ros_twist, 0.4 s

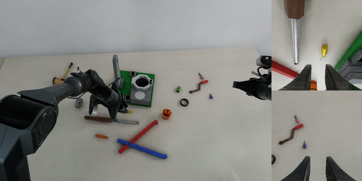R 332 -378 223, 66 -14 -74, -22 -97 -1, 23. L 358 55 57, -1 -49 -87, 100 -1 -1, 21. Camera -2 27 714, 56 -3 -83, -5 -100 0

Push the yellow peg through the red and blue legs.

right_twist: {linear: {x: 0.000, y: 0.000, z: 0.000}, angular: {x: 0.00, y: 0.00, z: 0.00}}
right_gripper: {position: 0.024}
left_twist: {linear: {x: 0.009, y: -0.002, z: -0.028}, angular: {x: -0.02, y: -0.01, z: 0.03}}
left_gripper: {position: 0.020}
